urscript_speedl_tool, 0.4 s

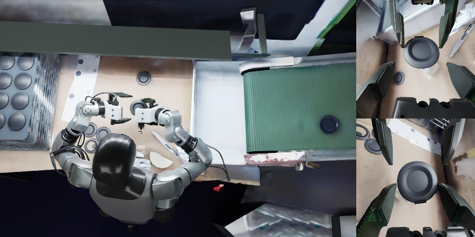R -134 1222 371, -68 63 39, 9 -45 89, 63. L -183 1218 374, 82 54 19, -10 46 -88, 82. Camera 1399, 0 96 26, 100 0 0

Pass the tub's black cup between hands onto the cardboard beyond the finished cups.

speedl(in_tool([0.000, 0.000, 0.000, 0.00, 0.00, 0.00]), a=5) # right
rq_move(80) # right
speedl(in_tool([0.008, 0.002, 0.030, 0.00, 0.00, 0.00]), a=5) # left
rq_move(0) # left
